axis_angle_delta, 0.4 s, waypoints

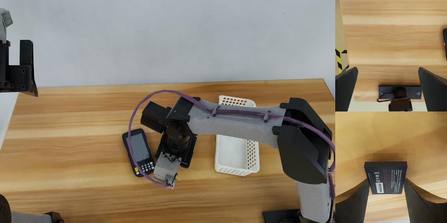R 250 -5 26, 0 -1 -100, 39 92 -1, 49. L 277 375 307, 47 0 -88, -1 -100 -1, 87. Camera -52 85 725, 52 -8 -85, -8 -100 4

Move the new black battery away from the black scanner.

right position: -0.2 -0.3 -1.2; rotation: -1.00 -0.01 0.00 1.3; gripper: 0.7
left position: 0.0 0.0 0.0
